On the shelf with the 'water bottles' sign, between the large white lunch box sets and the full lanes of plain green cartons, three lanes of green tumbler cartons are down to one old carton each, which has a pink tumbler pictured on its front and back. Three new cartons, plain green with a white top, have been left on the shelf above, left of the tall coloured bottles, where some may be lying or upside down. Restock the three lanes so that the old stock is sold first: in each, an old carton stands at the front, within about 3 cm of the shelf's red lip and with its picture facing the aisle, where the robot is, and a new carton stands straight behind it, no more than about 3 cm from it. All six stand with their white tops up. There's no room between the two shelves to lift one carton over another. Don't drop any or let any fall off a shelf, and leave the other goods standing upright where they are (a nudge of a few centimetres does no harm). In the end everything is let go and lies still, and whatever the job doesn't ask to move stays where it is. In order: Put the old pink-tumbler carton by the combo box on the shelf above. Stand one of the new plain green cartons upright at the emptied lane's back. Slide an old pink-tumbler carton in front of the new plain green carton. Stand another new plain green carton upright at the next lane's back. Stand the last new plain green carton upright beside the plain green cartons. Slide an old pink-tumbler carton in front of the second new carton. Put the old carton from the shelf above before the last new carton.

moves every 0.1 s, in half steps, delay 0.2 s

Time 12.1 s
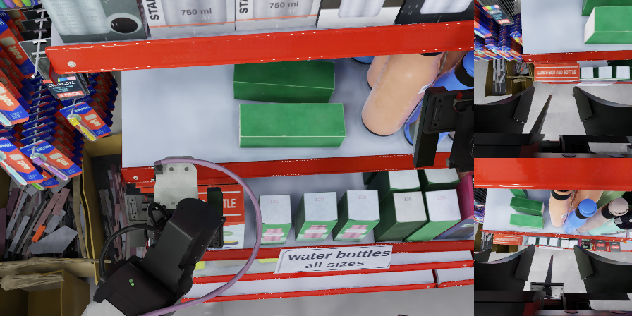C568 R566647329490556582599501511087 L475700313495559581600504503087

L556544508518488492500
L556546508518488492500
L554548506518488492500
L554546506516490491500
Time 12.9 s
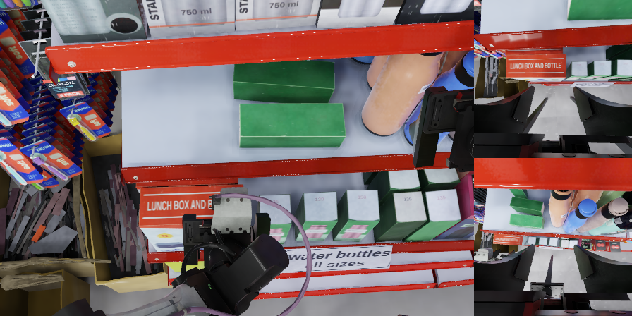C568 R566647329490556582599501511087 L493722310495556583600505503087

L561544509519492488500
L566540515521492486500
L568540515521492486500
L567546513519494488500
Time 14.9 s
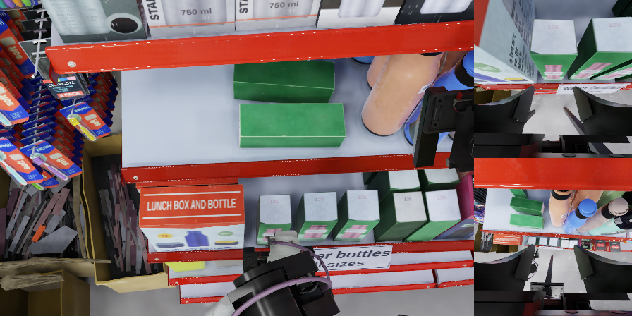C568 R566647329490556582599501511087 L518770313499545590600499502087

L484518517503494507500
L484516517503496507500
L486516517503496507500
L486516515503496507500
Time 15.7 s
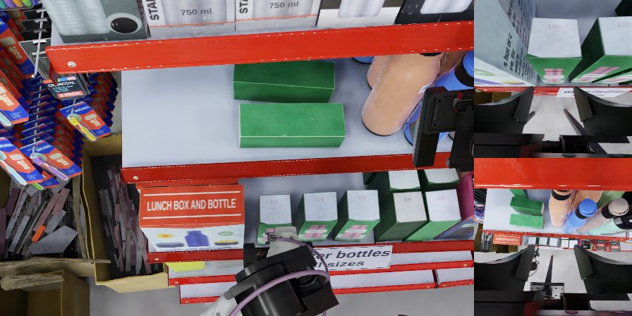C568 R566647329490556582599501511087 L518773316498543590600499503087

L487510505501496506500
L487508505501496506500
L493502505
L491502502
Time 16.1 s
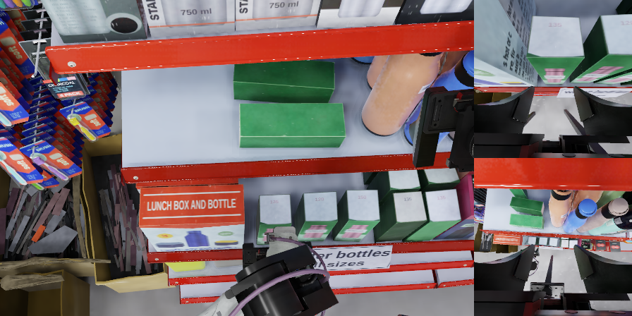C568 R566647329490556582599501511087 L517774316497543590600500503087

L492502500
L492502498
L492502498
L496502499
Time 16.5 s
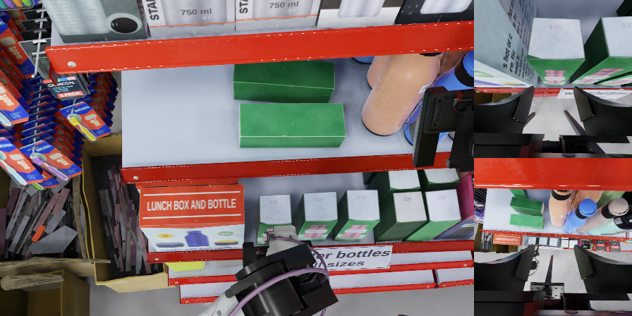C568 R566647329490556582599501511087 L517773317496542590600500504087

hold
hold
hold
hold
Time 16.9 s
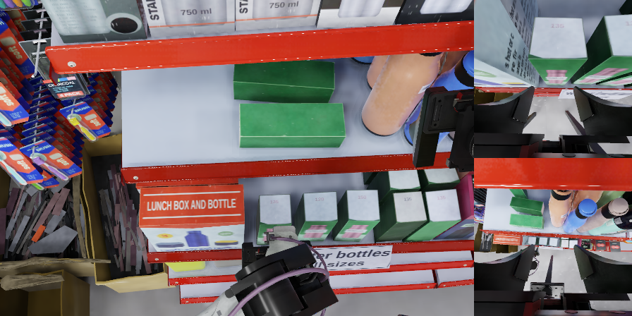C568 R566647329490556582599501511087 L516774317495543590600502504087

L502502498
L505502497500500502500
L507500497500500500500
L508500500500502498500
L508498508
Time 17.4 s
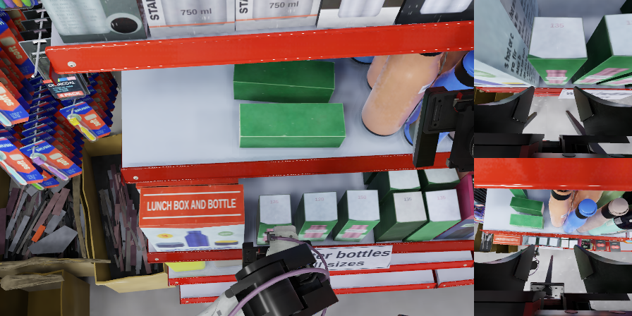C568 R566647329490556582599501511087 L516774317495543590600503505087

L513498517499504494500
L511500523499504494500
L510502527499504494500
L515504526499506494500
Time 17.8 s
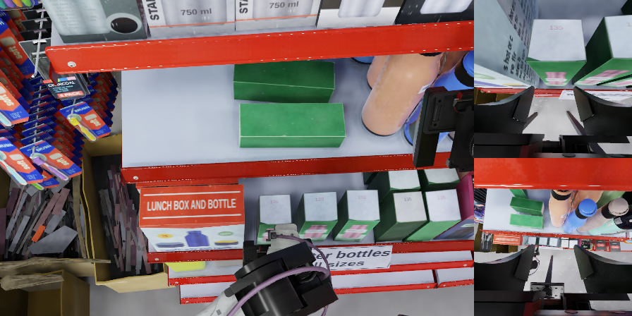C568 R566647329490556582599501511087 L516774319494542590600504505087

L519504525500508492500
L522504523500508492500
L520504523500508492500
L517502518500506492500
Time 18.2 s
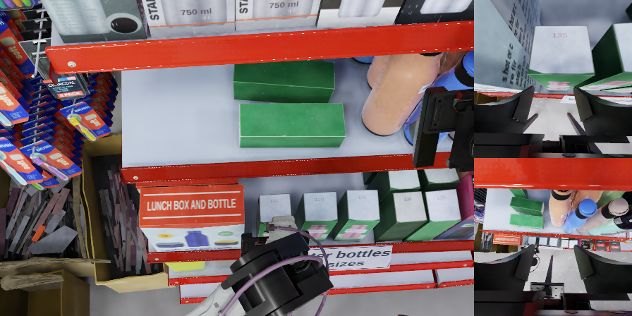C568 R566647329490556582599501511087 L515775322493542590600504505087

L517502516500506492500
L515502516500506492500
L515502516500506492500
L513502515499504494500
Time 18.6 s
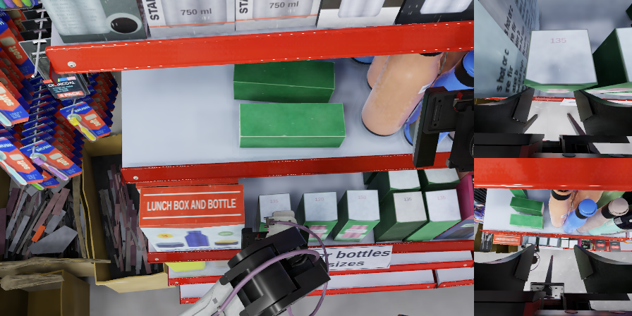C568 R566647329490556582599501511087 L515776325493543590600504505087

L512502513499504494500
L512502511499504494500
L511502506499504494500
L511500506499504494500
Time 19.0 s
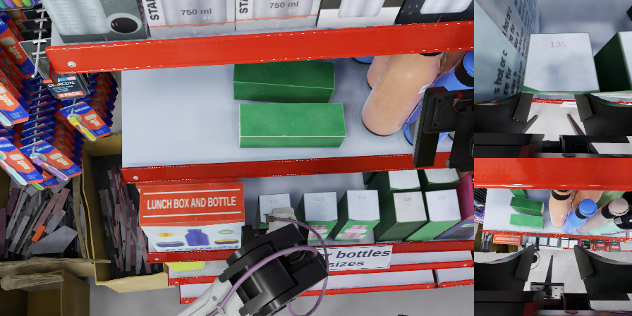C568 R566647329490556582599501511087 L515776326493542590600504506087

L511500506499504494500
L511500506499504494500
L511500506499504494500
L511500505499504494500
L511500505499502494500
L510500502499502494500
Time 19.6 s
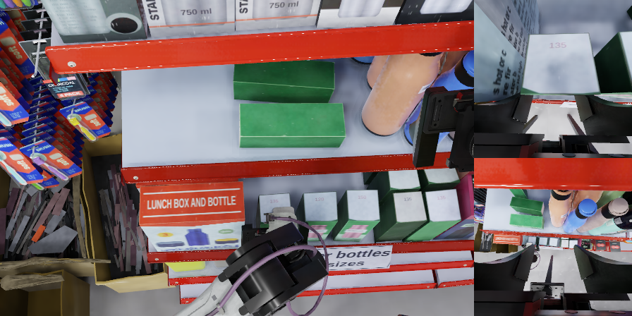C568 R566647329490556582599501511087 L515776327494543590600504505087

L508500500
L506498499
L506498499
L504498499
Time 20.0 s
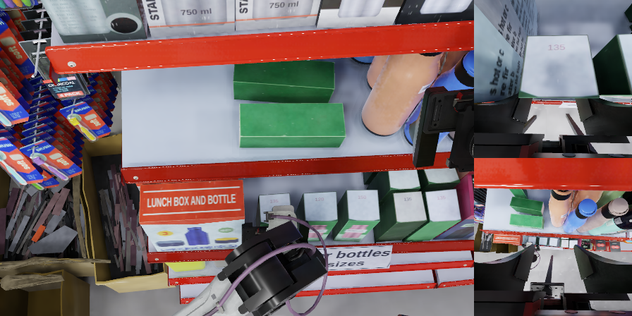C568 R566647329490556582599501511087 L516776327495543590600502504087

hold
hold
L502498498500500500460
L502498498500500500460
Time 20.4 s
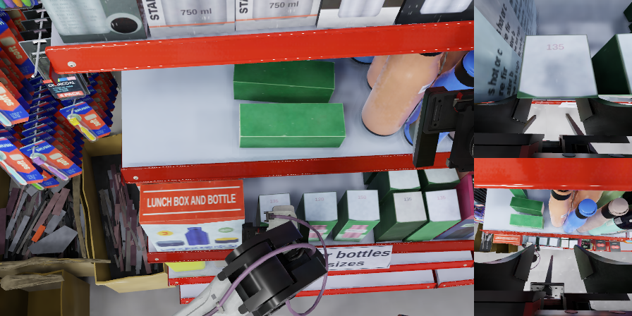C568 R566647329490556582599501511087 L516776327496543590600502504087

L500498500502500500460
L498498500502498500460
L498498500502498500460
L498498500502498500460
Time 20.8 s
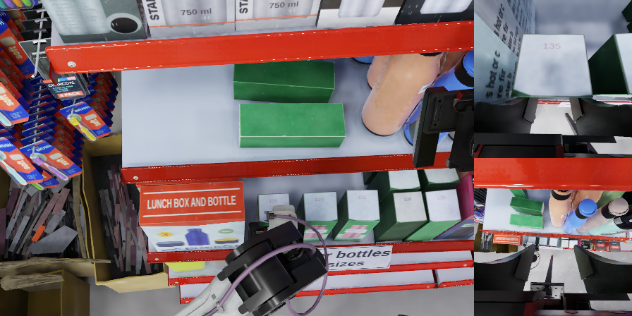C568 R566647329490556582599501511087 L517776327497544590600501503063

hold
L498484498
L497472497
L495456497
L495438497502498502490
L503420495
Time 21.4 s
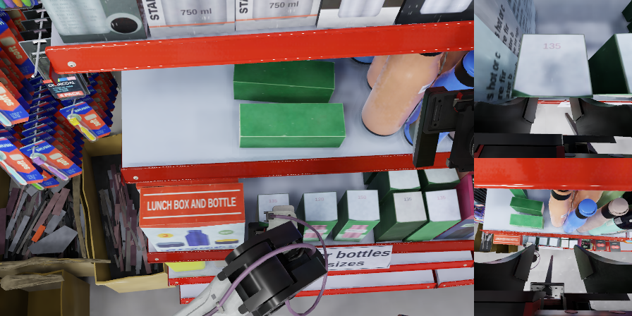C568 R566647329490556582599501511087 L515776326496544590600502504063

L515404497
L520394492507498495490
L520394484507498497490
L515394477508496502490
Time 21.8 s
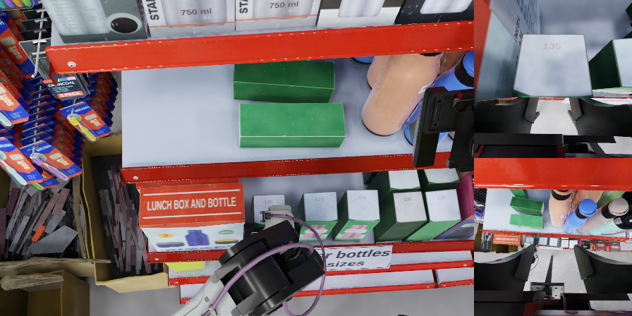C568 R566647329490556582599501511087 L514768324495546589600504503063

L508394473509494504490
L500390473513494507490
L494388472515494507490
L491384477515494505490
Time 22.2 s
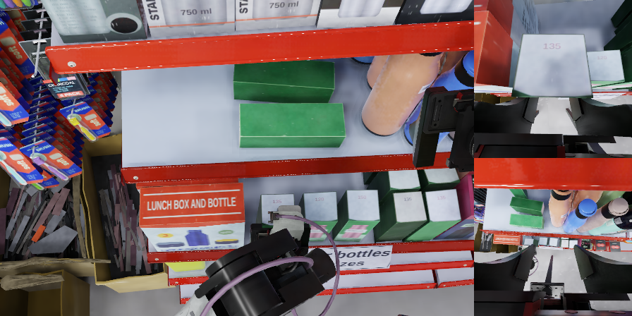C568 R566647329490556582599501511087 L517756320497545589600504502062

L490382481516494503490
L488380487514494501490
L488380489515496499490
L486382491515498497490
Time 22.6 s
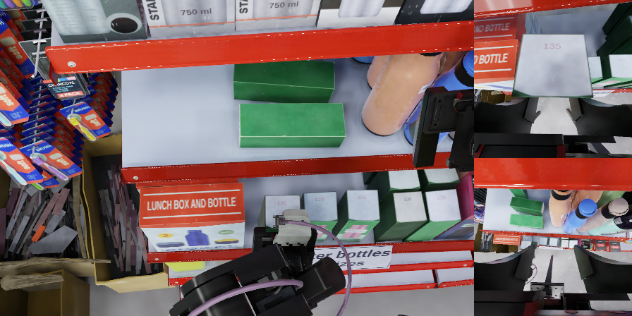C568 R566647329490556582599501511087 L518742316497542591600504501062

L484384490513498497490
L481386492513500497490
L479386491513502499490
L471390492513502499490
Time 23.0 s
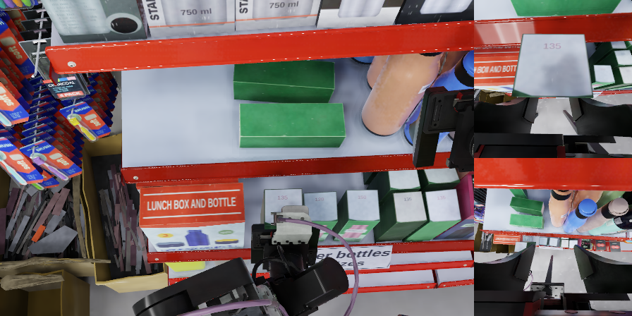C568 R566647329490556582599501511087 L517727315500538592600499500062

L467394491512502501490
L455400490512500503490
L446404492511500505490
L434412494509498506490
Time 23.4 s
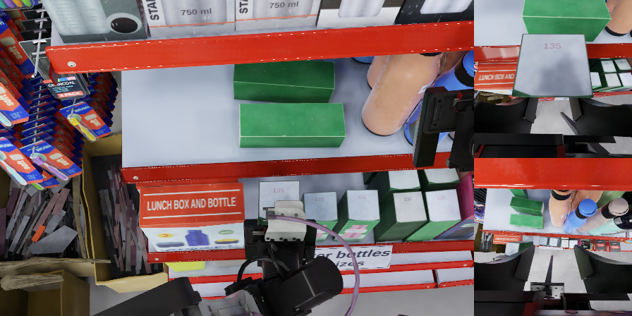C568 R566647329490556582599501511087 L514713314503534594600495498062

L428416494509498506490
L420424499507496508490
L418430498507498508490
L418436498506498510490
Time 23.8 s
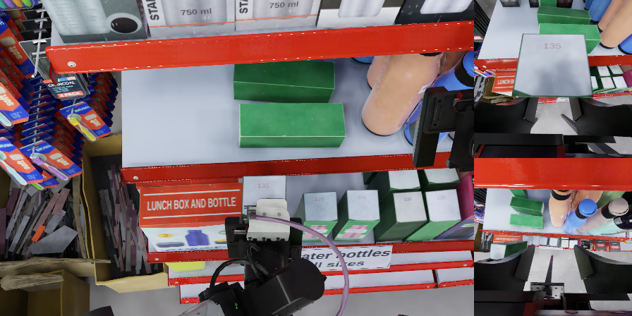C568 R566647329490556582599501511087 L505701313503531595600495498062

L419442496506500510490
L421444497506500510490
L420446499506502510490
L422446501506502510490
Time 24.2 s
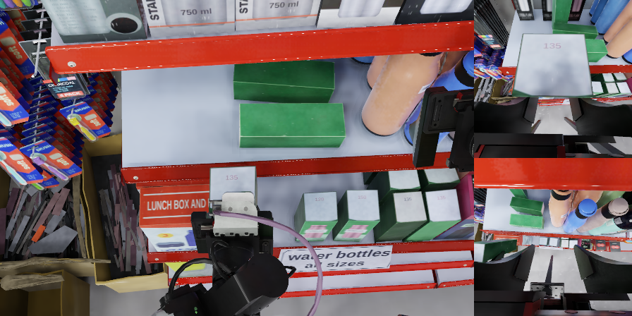C568 R566647329490556582599501511087 L493692313500528596600496501062

L423448504507502508490
L426450508508504508490
L428450513511504506490
L432448520513506507490
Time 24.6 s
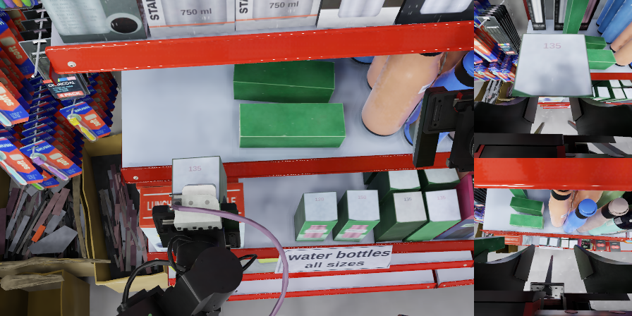C568 R566647329490556582599501511087 L480684315496524597600498504062

L437442525515508505490
L444438533520510502490
L450432540524512501490
L466426554531516501490
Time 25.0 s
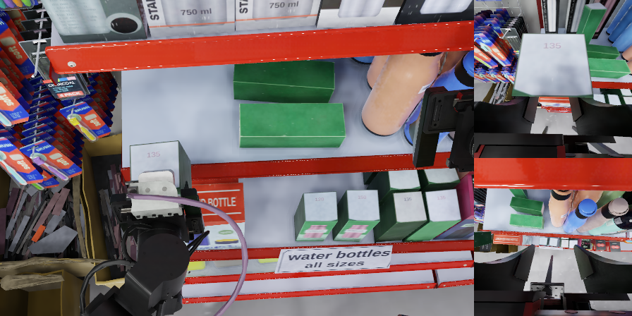C568 R566647329490556582599501511087 L465678319490521597600500510062

L481416567538518496490
L504418558536520496490
L514428556529520496490
L514430558526518495490
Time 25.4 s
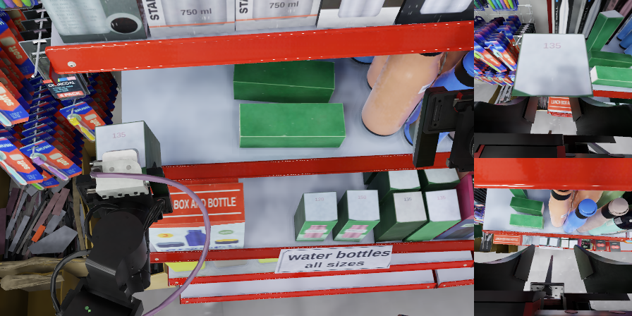C568 R566647329490556582599501511087 L456678327488520597599502511062

L507432569524512495490
L504430575522510495490
L508430575517510496490
L508434575513510495490
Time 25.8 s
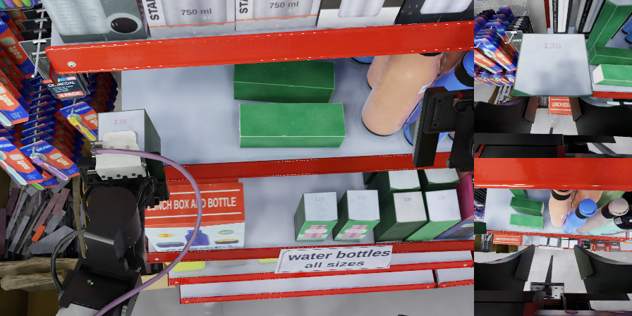C568 R566647329490556582599501511087 L455684333491527596600502509062

L509442572511510494490
L508452565507510495490
L510468557503508495490
L511478554501508494490
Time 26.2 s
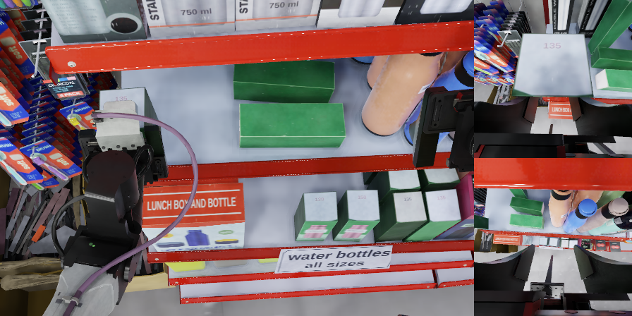C568 R566647329490556582599501511087 L454685342492533594600502508062

L510484547501508494490
L509484541503506495490
L511468533507506495490
L512462529511506494490
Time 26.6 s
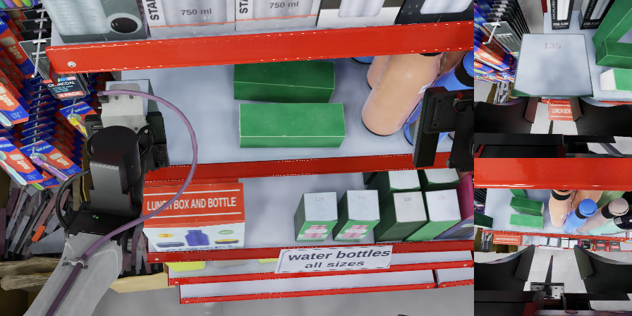C568 R566647329490556582599501511087 L454692347493542590600503507062

L510458529511506494490
L509466526510506494490
L509466524511504494490
L508472518509504496490
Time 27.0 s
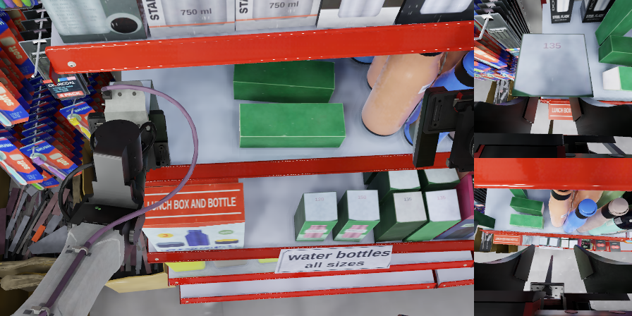C568 R566647329490556582599501511087 L454694348493545589600503506062

L509478516507504495490
L507482514505504497490
L508488512503504497490
L508488510503504497490
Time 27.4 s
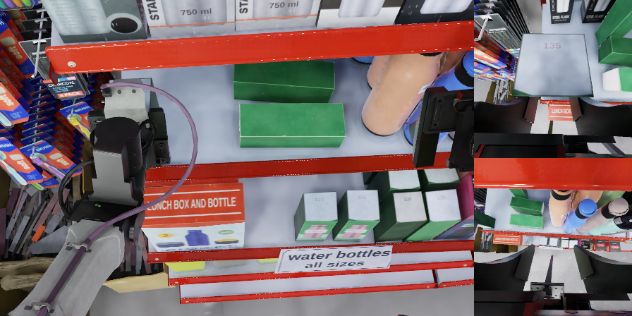C568 R566647329490556582599501511087 L454694348493545589600502506062

L508488510503504497490
L508488510503504497490
L508488510503504497490
L508488508503504497490
L507488508503504497490
L507488508503504497490
L507488506503504497490
L507490506503504497490
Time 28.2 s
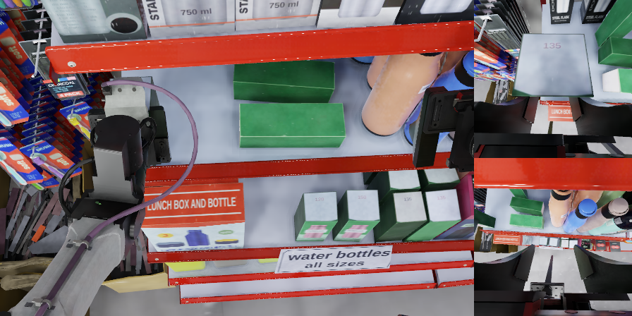C568 R566647329490556582599501511087 L454694349493545589600502506062

L505490505505504497490
L505490503
L505490503
L505492503
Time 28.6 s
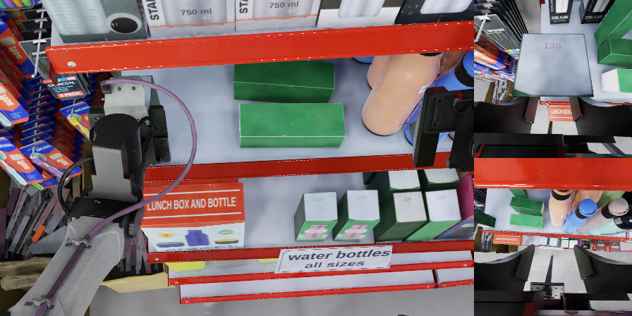C568 R566647329490556582599501511087 L455694349495545589600501505062

L503492503
L502492502
L500492502
L498492502
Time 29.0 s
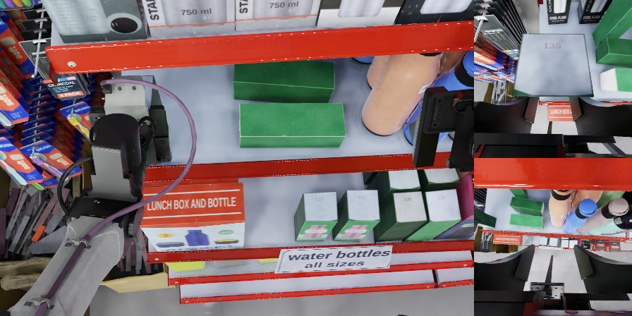C568 R566647329490556582599501511087 L455694349496545589600500504062

L498492502
L498492502
L498492502
L498494502
L498494502
L498494502
L496494501
L496496499
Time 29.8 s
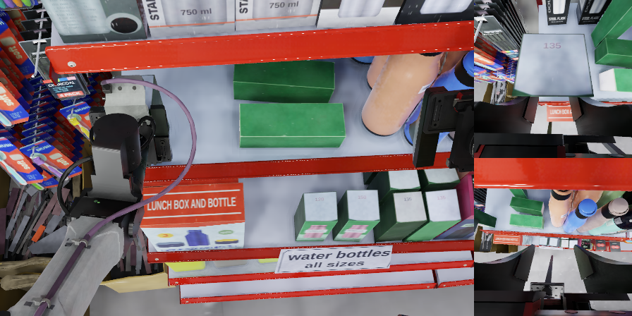C568 R566647329490556582599501511087 L456693350497544590600500504062

hold
hold
L498498500500500502525
L498500500500500502525
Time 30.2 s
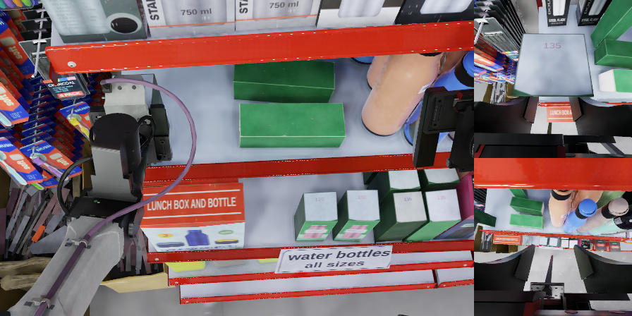C568 R566647329490556582599501511087 L456693350497544590600500504062

L498500498500500502522
L497510493494500501500
L496522489489498502500
L498524489489500502500
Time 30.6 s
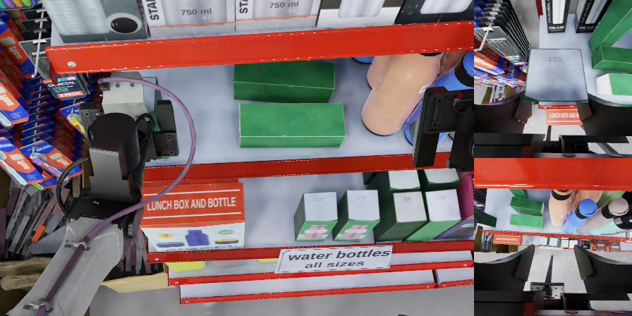C568 R566647329490556582599501511087 L456690351497539592600499504086

L498524489489500502500
L500524473489500502500
L503520458489500502500
L504512446491500502500
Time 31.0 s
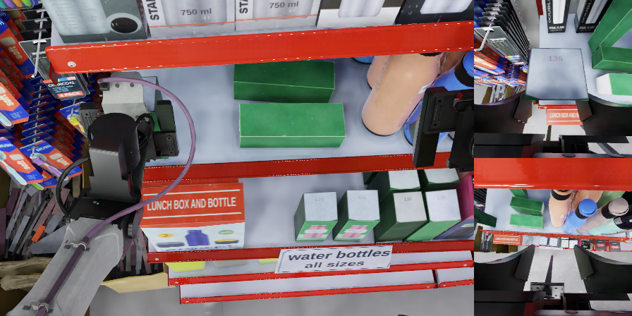C568 R566647329490556582599501511087 L456690350497541591600500504086

L503504441494498501500
L505498448494500501500
L504498452492500500500
L508496455488500499500
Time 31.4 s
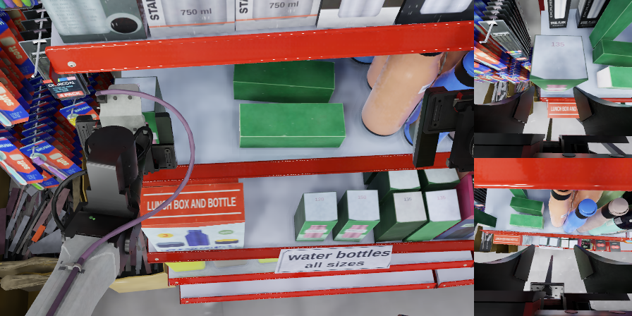C568 R566647329490556582599501511087 L455688343496541591600501504086

L513494452486498497500
L524494454483496492500
L531488460484494488500
L549490472480490481500
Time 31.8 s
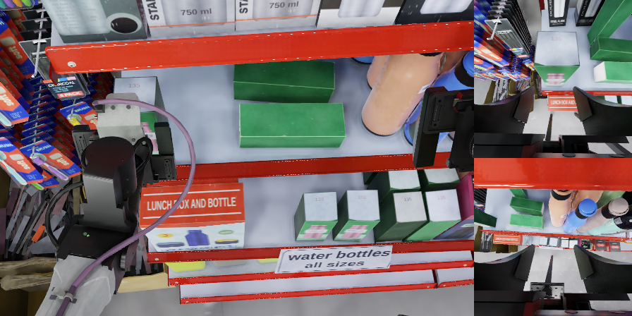C568 R566647329490556582599501511087 L456686337496544590600500505086

L562492481477484474500
L576502488472480467500
L579522493467478466500
L579540497463476465500
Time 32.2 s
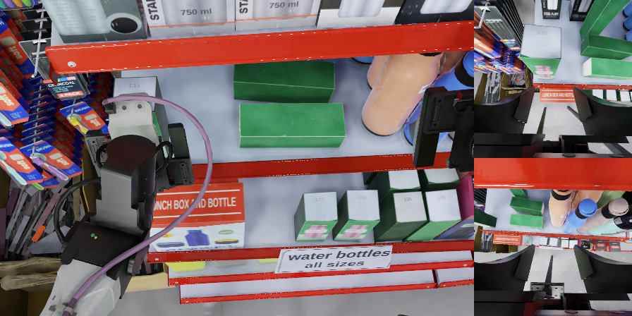C568 R566647329490556582599501511087 L467681334499550586599489507086

L579544497465474466500
L580542501465474466500
L584540502467474466500
L583538506465474466500
